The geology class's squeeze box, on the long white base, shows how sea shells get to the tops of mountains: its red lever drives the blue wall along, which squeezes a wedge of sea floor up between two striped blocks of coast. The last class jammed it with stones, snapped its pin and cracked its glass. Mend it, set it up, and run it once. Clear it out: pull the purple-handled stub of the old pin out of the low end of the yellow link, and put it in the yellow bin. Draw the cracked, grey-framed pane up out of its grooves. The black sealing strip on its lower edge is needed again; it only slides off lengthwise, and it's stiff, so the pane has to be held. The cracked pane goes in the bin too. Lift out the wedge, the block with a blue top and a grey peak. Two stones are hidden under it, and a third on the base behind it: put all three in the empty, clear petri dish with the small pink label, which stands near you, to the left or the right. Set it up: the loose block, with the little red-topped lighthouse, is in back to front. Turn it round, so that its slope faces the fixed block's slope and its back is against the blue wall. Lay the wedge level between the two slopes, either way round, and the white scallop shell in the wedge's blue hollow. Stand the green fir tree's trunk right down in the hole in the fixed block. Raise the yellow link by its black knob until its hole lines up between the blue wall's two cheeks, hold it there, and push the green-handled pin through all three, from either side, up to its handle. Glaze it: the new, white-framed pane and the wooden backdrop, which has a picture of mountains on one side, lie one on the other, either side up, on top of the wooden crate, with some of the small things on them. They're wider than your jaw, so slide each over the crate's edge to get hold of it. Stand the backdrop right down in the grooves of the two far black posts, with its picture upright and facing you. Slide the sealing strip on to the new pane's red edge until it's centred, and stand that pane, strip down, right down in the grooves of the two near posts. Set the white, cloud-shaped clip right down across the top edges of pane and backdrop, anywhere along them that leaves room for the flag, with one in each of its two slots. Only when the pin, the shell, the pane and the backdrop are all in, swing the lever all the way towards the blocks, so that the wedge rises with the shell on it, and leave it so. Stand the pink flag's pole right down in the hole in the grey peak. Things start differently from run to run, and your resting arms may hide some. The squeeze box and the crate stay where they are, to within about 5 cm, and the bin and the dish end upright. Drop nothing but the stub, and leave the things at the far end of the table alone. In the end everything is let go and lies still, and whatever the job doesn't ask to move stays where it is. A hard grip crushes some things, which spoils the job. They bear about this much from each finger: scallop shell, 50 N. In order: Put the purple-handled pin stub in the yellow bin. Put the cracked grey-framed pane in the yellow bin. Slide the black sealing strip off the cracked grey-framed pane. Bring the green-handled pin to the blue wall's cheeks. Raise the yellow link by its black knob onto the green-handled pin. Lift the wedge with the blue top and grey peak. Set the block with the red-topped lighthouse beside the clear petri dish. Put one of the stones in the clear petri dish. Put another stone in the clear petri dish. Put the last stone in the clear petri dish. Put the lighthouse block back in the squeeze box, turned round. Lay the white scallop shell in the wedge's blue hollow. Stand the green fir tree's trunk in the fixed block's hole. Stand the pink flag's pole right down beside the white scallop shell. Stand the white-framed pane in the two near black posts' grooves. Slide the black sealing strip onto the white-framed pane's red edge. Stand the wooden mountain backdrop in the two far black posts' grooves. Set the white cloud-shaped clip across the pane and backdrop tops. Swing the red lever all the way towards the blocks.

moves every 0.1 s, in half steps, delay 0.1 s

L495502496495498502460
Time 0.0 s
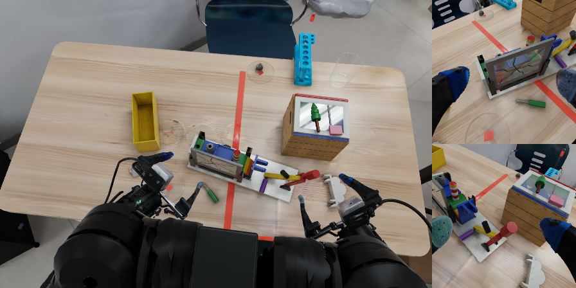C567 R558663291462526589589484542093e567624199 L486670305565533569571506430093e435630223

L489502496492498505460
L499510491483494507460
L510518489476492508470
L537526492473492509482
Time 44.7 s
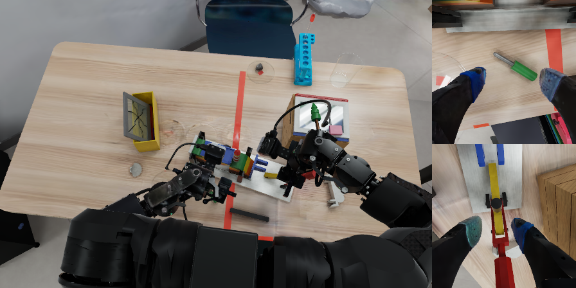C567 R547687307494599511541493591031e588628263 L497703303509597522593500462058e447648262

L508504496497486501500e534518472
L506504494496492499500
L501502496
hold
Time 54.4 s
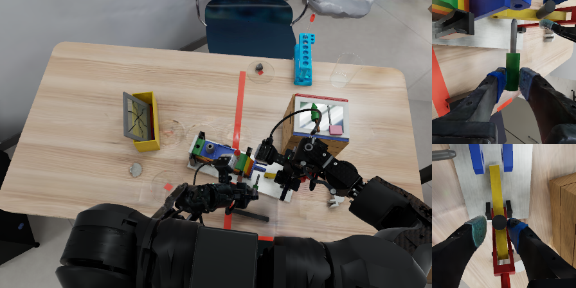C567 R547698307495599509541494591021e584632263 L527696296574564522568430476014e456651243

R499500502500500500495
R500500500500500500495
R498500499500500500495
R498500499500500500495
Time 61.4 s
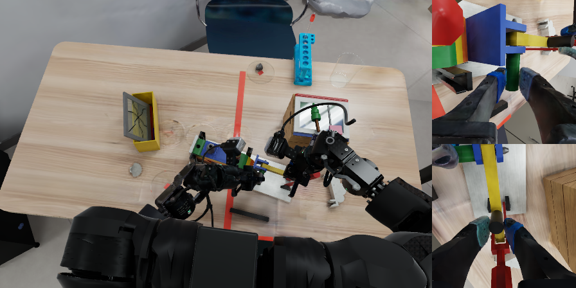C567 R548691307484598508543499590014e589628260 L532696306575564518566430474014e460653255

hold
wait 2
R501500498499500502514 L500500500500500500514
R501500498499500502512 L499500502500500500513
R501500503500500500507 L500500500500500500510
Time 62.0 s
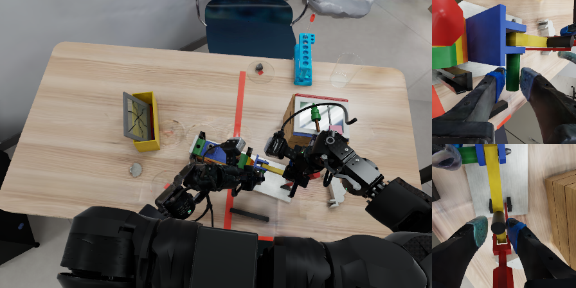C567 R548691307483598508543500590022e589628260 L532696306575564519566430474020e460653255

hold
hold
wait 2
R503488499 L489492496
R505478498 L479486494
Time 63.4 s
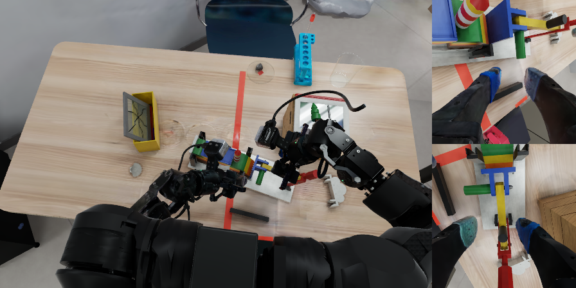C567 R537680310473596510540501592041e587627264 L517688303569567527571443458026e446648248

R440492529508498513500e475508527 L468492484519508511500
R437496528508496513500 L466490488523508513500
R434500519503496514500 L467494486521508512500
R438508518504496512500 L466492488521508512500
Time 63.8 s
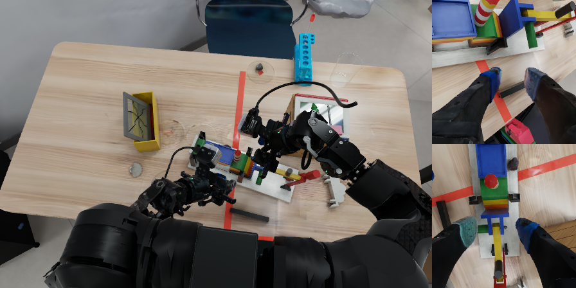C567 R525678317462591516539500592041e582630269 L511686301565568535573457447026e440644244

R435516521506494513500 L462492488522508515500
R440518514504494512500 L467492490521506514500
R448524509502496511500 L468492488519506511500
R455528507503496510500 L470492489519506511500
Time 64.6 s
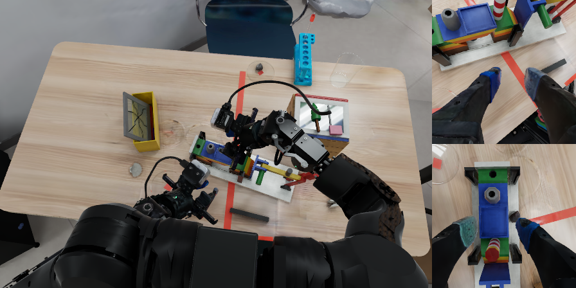C567 R506683325448583521536500593041e570636275 L500683297558566548572485433026e430634239

R484514496 L476496496512504509500
R487514495500498500500 L481496493508502507500
R487512495 L482496496510502508500
R492510493 L484496496511504506500
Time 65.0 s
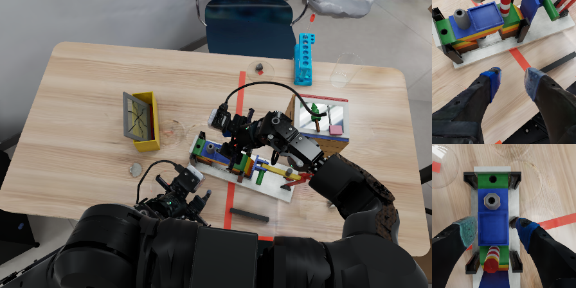C567 R504684325446582521535500594041e568636275 L496683296556565552572494430026e427630238

R496508494 L482496496511504506500
R496506494 L486496497507502505500
R496506492 L492498497
R496506492 L497498503
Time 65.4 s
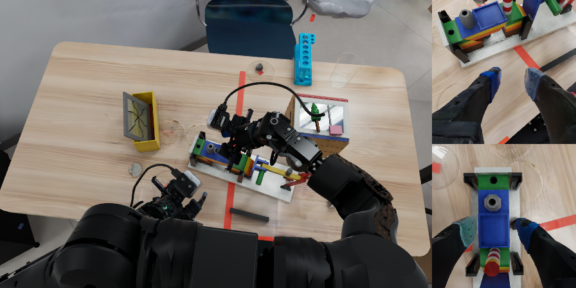C567 R503685325446582520535500594041e568636275 L494682295555564554570500429026e425628237

R498506493 L497498503
R497504497
L497498503
hold
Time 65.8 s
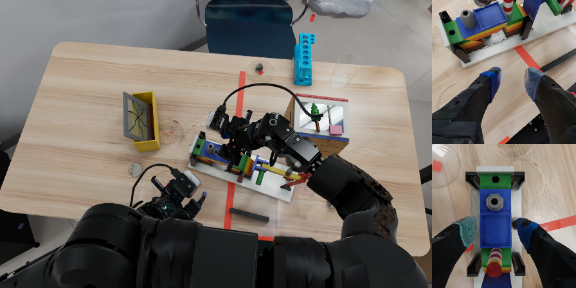C567 R503685324446582520534500594041e568637275 L493682295555563554570500429026e425628237

hold
hold
R496510501
R489518502
R483526500
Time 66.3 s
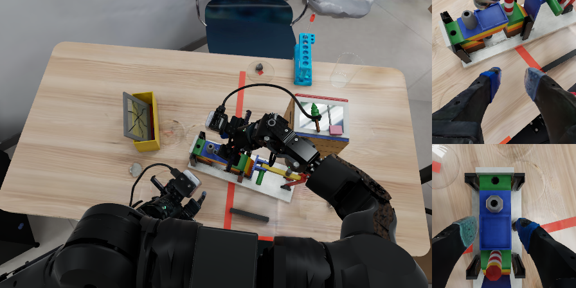C567 R502687325446582520535500594041e567637275 L493682295555563555570501429026e425627237

R482526502
R487524502
R489518500
R491514501
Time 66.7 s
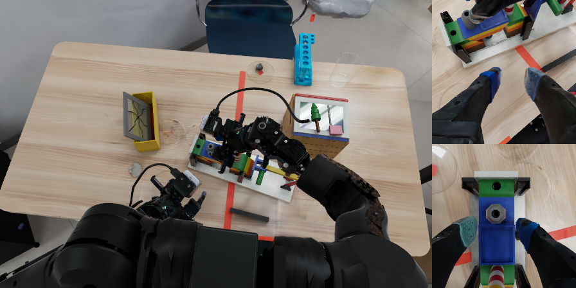C567 R499691325446582520535500594041e563638276 L493682295555563555570501429026e425627237

R494508500
R496508501
R494512500
R492514499
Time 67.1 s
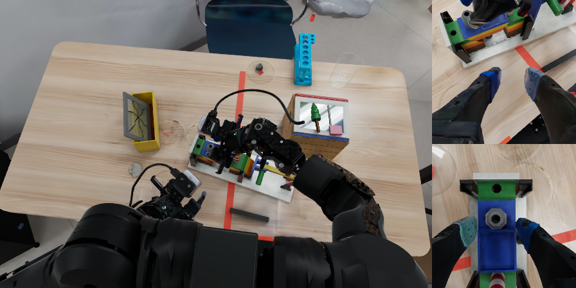C567 R498693326446582520535500594041e561638277 L493682295555563555570501429026e425627237

R492512499
R496506501500498500460
R498502499500498500460
R500500500500498500474
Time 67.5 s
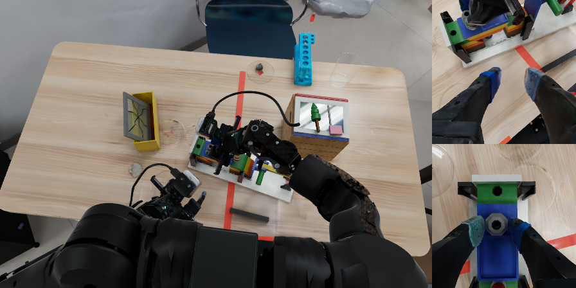C567 R497695326446582520535500594024e560639277 L493682295555563555570501429026e425627237

R500498500500498500479
R498498499500498500479
R499498497500498500479
R499500497
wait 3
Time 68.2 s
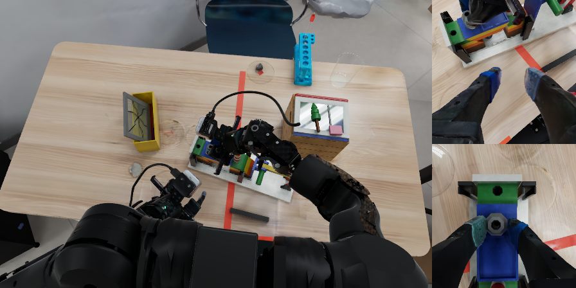C567 R497695326446582520534500594022e560639277 L493682295555563555570501429026e425627237

R501486503
R502472505500502500490
R502444505
R508426507503506503490
R503442514506506506490
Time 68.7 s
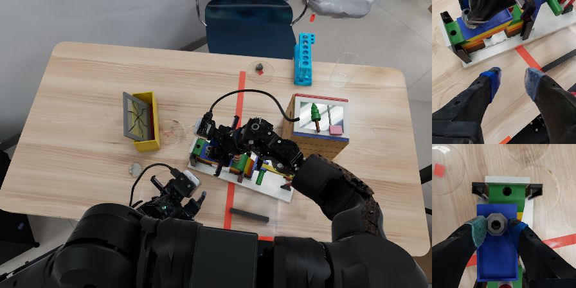C567 R496690323447583517532501595022e562638277 L493682295555563555570501429026e425627237

R510442508507508505490
R519434494505512504490
R513430494506510506490
R526444486506512506490
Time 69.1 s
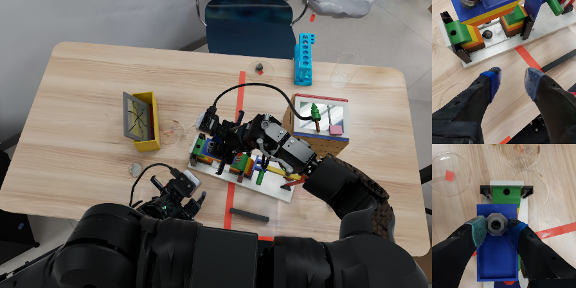C567 R498679321447582521534499594022e568637275 L493682295555563555570501429026e425627237

R542452473504516506490
R540466478503516503490
R539482480503514503490
R549496475502516505490
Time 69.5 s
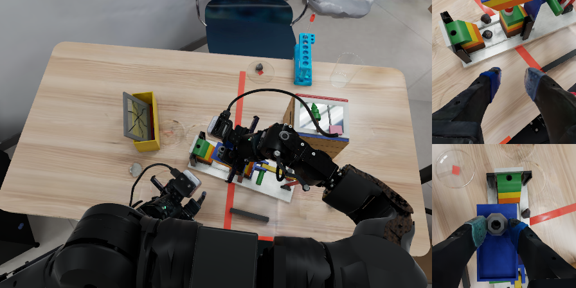C567 R505673315448581525541498591022e576636269 L493682295555563555570501429026e425627237

R558504474503518503490
R558506476504518501490e540496438
R558506474503518503490e538490437
R561510473501520503490
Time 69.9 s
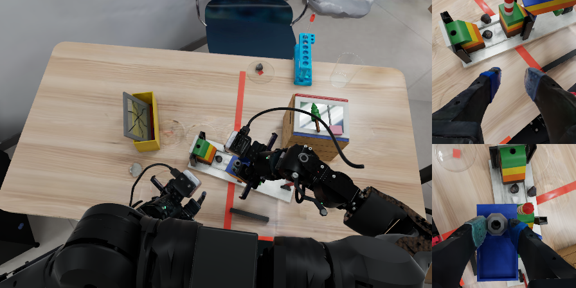C567 R515676306449581529548499587022e584634258 L493682295555563555570501429026e425628237

R563512474503520499490 L508500507500496500512
R563510474503518499490 L518500515499492502512
R563510472502518501490 L525498518498492499507
R565510474504518499490 L540494531498486499500
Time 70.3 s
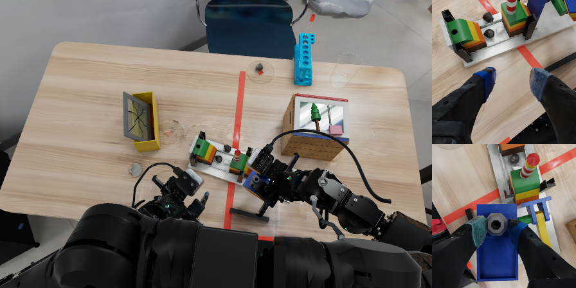C567 R526681298452582533558501582022e592628247 L494682297552565556572501431037e428631237

R565512473503518499490 L548494543497480501500
R563512474503516499490 L557490548496480499500
R541504492505510498490 L534494529498490499500
R536504494503510497490 L531496526500490500500
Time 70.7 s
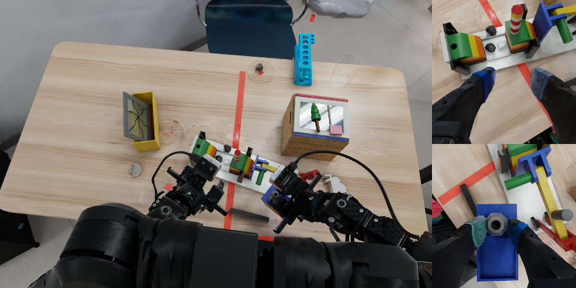C567 R537685290456582536565502576022e597619240 L503681304544567560580501440038e438641239

R536502494504512499490 L530502530497486503500
R543508488501512496490 L538498531496488499500
R535506491503510499490 L529498525497490501500
R530506494503508499490 L525500520497492501500
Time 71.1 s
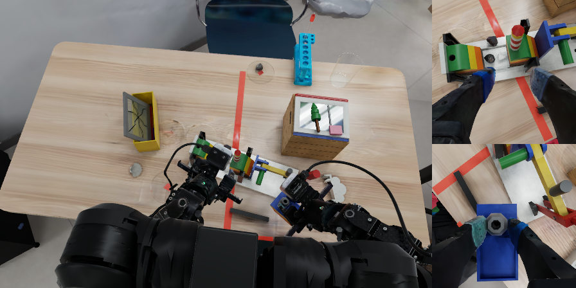C567 R543686287458582539569501572022e599614238 L507681309538569562585501447038e446647243

R524504498501506496490 L521500514
R519502500 L515500512500496500500
R517500500503504499490 L514500509499494502500
R520502499503506499490 L517500511
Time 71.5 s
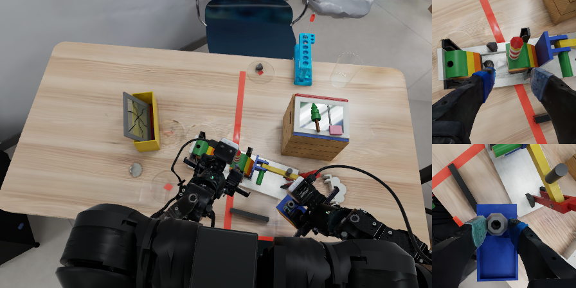C567 R546687285459582540571501571022e599611237 L510681312534569564587502451038e451650245

R518504496501506498490 L517500511498496499500
R517504493 L515500512
R514502497 L512500507498498499500
R510502502 L508500503
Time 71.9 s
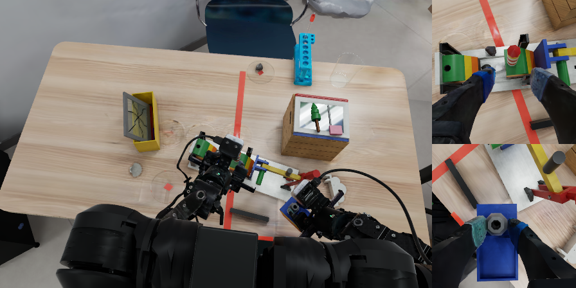C567 R548687284460582541572501569022e600609237 L513681314532570564589501454038e454651247

R507500505 L506500500
R505498504 L506500500
R505498504 L504500499
R505498504
R505498504
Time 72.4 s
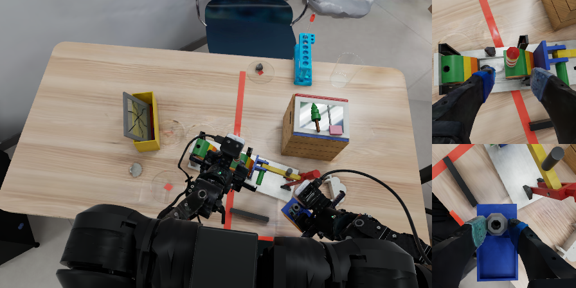C567 R549688284460582541572500569022e600609237 L513681314532570564589501454038e455651247

R503500503
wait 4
L504506508
L507514515
L511520521
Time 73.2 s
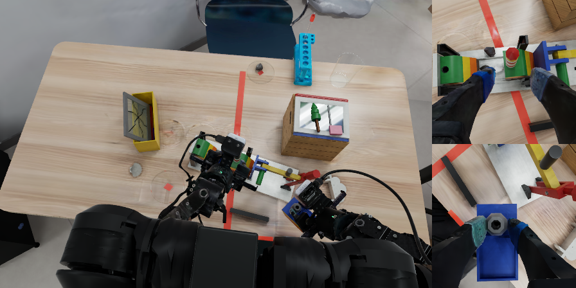C567 R549688284461582541573500569022e600609237 L514682315532570564589501454038e456652248

L511520521
L508518518
L505514515
L503512514
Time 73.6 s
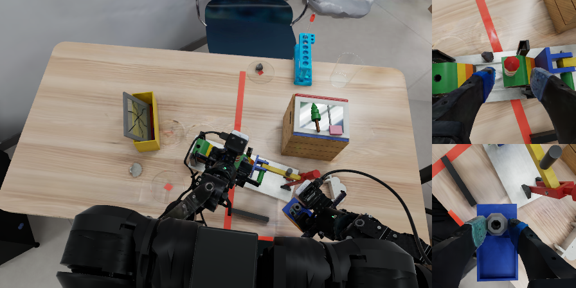C567 R549688284461582541573500569022e600609237 L516686318532570563589502454038e458652250

L503506510
L504506508
L505506510
L507508511
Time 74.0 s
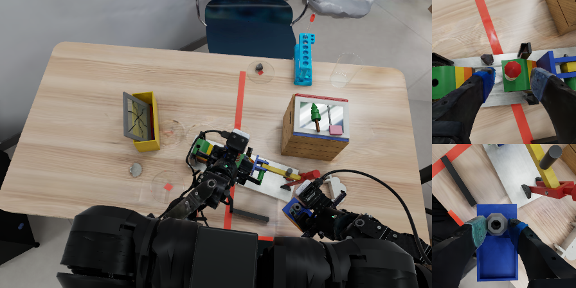C567 R549688284461582541573500569022e600609237 L517688320532570564589502454038e459653251

L505508510
L502504505501502498462e494498511
L499500504501500498462e492498510
L497498503502500501478
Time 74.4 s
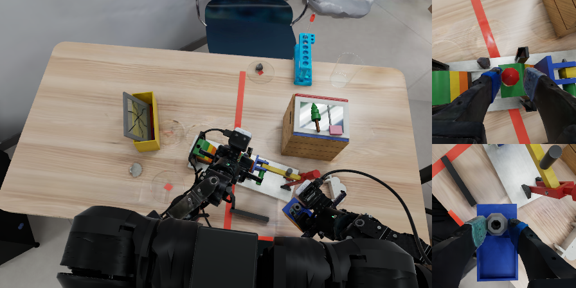C567 R549688284461582541573500569022e600609237 L518689321533570563589500454020e460653253

L500500500502500501484
L497500501502500501484
L497500501500502500484
hold
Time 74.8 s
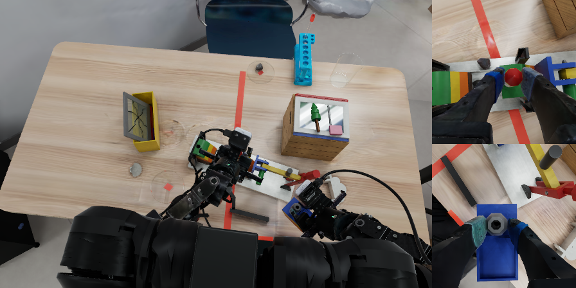C567 R549688284461582541573500569022e600609237 L518689321533570564589500454017e460653253

hold
hold
hold
L496490501
L496478501501498503490
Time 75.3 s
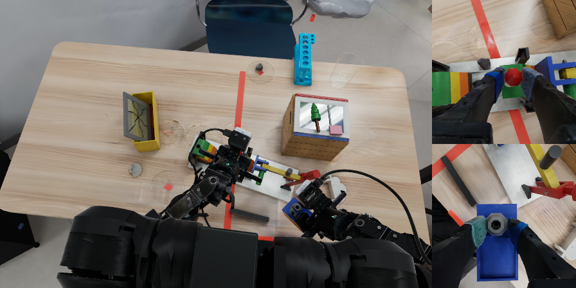C567 R549688284461582541573500569022e600609237 L518689321533570563588500453017e459653254

L490454505
L487438508
L472428518503502497490
L458430521
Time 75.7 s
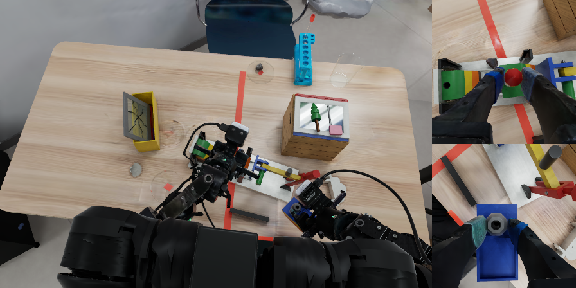C567 R549688284461582541573500569022e600609237 L514681322531571563589502454017e457652255

L451436516503506497490
L453446506503512497490
L450458497506522502490
L452468487506532502490
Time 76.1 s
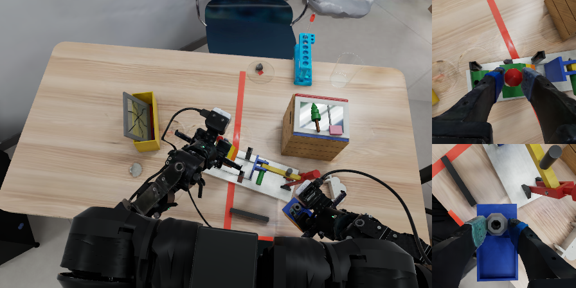C567 R549688284461582541573500569022e600609237 L504670324536571561585502447017e447648257

L451476478504536501490
L449480477505536504490
L449488477505536504490
L449496477505536504490
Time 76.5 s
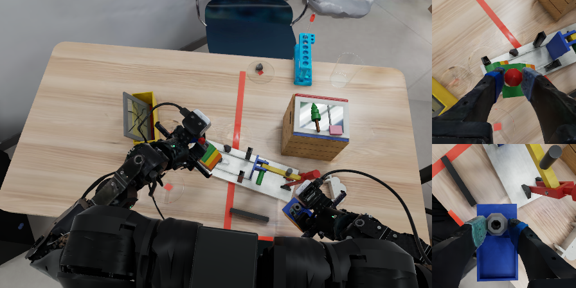C567 R549688284461582541573500569022e600609237 L494666320550570551568505427017e432639254

L447506476507534505490
L446514474506534506490
L447518470504536506490
L446518474507534505490
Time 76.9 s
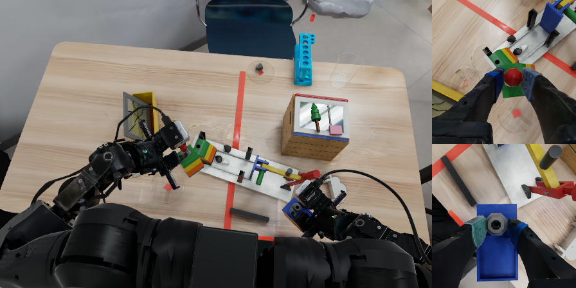C567 R549688284461582541573500569022e600609237 L485666315560569540545512412017e421625250

L445518476507534505490
L446518472505534504490e476434513
L448518473501534503490e479434522
L446522472499534504490
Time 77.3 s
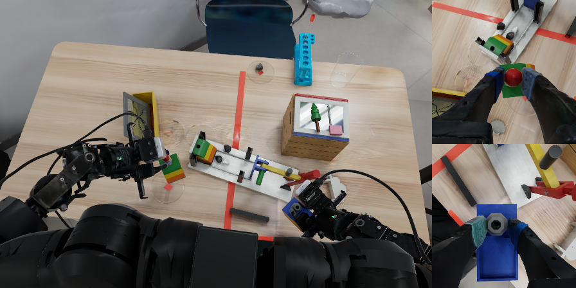C567 R549688284461582541573500569022e600609237 L474669309568568528520520404017e416614250

L446524472496534501490
L446526472494534498490e496480528
L446522478496534499490
L446518485497534501490
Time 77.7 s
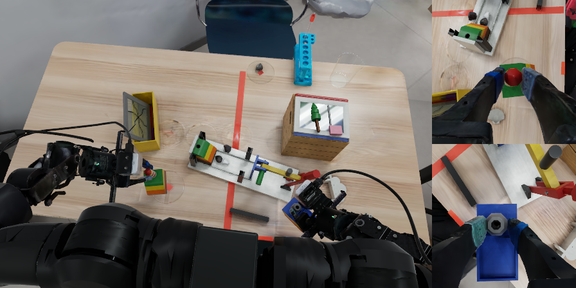C567 R549688284461582541573500569022e600609237 L464675302572569506492517402017e415609255

L447522487494532500490
L450524490494530500490
L462528493491526501490
L477528494489520500490
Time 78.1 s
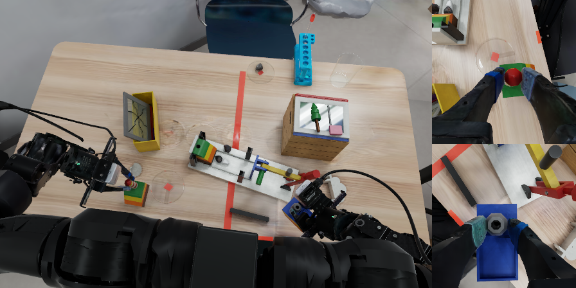C567 R549688284461582541573500569022e600609237 L451681297568572483466510407017e416611261

L486524497490514498490
L496520501492508497490
L501520503494504500490
L502520501494502500490e510508525
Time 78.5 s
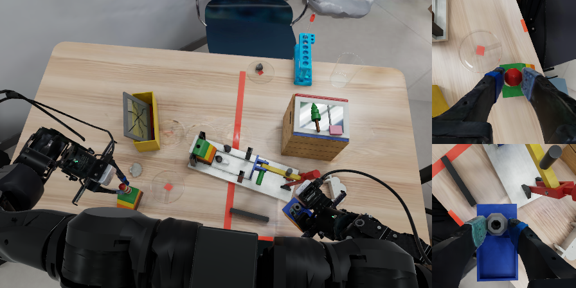C567 R549688284461582541573500569022e600609237 L447686295564571472457503410017e419617266

L504516501494502498490e508502524
L499514502496504501490
L505508504
L508508503498500499490
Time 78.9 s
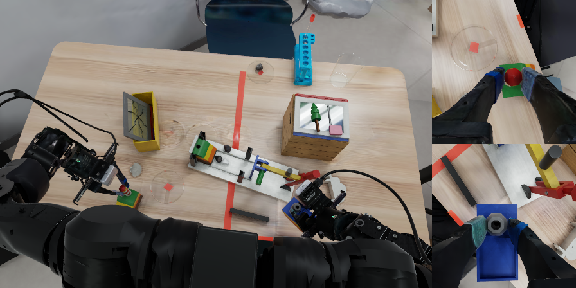C567 R549688284461582541573500569022e600609237 L447689295563571468455499411017e421618269

L508510503496500501490
L508514501
L508508501e505500515
L506502500e502494511
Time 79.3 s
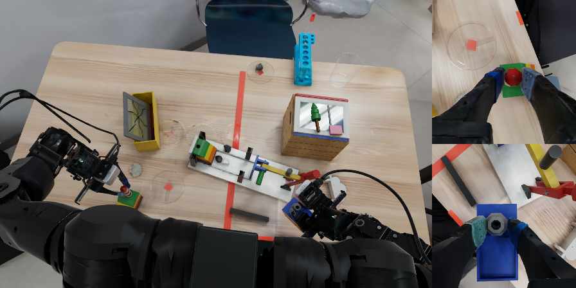C567 R549688284461582541573500569022e600609237 L447691295562571466455497411017e422620271

L503500503
L505500504
L506500502
L506500502
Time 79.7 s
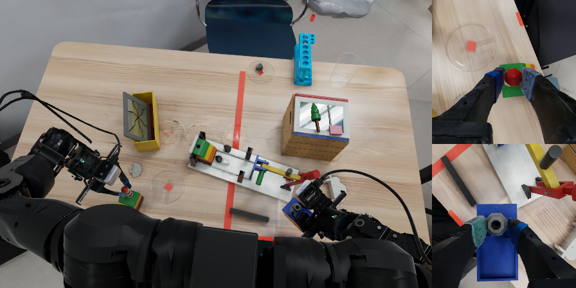C567 R549688284461582541573500569022e600609237 L447692295562571466455497411017e422619272

L504500501
hold
L502500501498500499516
L502500501498500499516
L502500501500500500512
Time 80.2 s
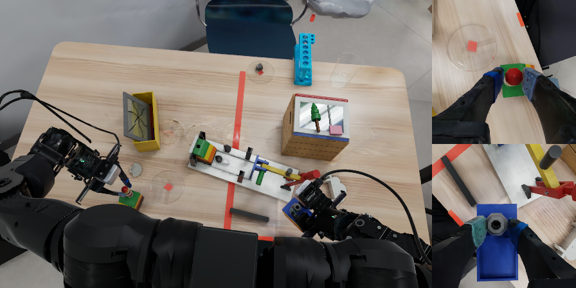C567 R549688284461582541573500569022e600609237 L447691295563570466455497411025e422619272

hold
hold
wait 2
L492492504
L482482508
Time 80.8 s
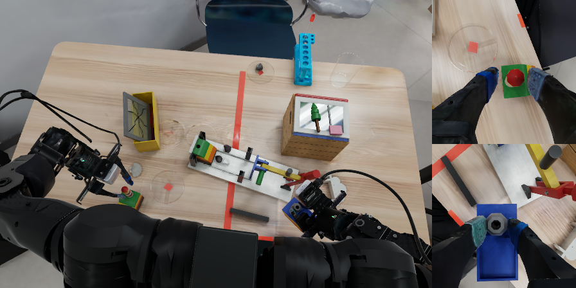C567 R549688284461582541573500569022e600609237 L447691295563570466455497411031e422619272

L487468519504498499500
L488458528507496498500
L523462530513492494500
L555470531519490494500
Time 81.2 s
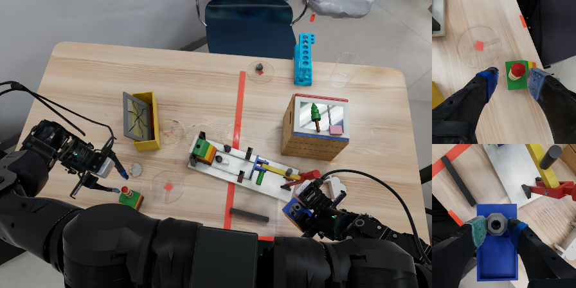C567 R549688284461582541573500569022e600609237 L446685299564570470457501410031e421617272

L543482511512496496500
L544492503510496497500
L555498512513488498500
L566496507514492497500
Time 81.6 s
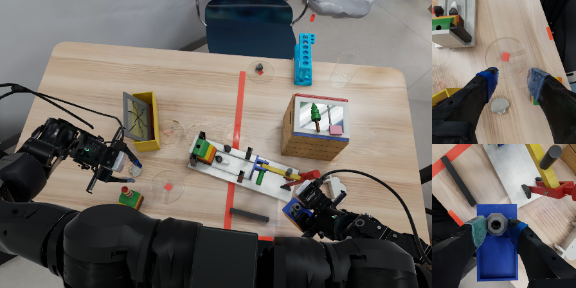C567 R549688284461582541573500569022e600609237 L457682305568571483463513408031e419614269

L562510499512490502500
L565518502511486506500
L563518497509488505500
L565522502507486509500
